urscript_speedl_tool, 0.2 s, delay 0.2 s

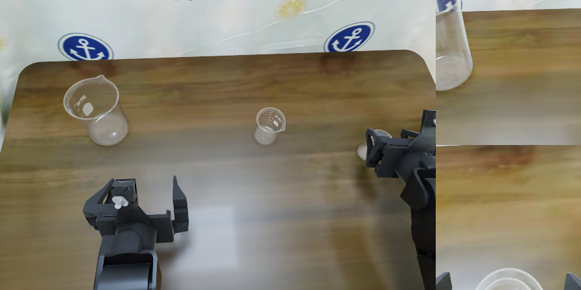R 352 520 271, 1 49 87, 100 0 -1, 67. L -103 493 155, -5 39 92, 100 0 6, 99. Camera 610, 4 91 42, 100 -4 0

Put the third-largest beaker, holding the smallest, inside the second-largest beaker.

speedl(in_tool([-0.023, 0.002, 0.004, 0.00, 0.03, 0.00]), a=5) # right
rq_move(43) # right
speedl(in_tool([0.000, 0.000, 0.000, 0.00, 0.00, 0.00]), a=5) # left
rq_move(2) # left
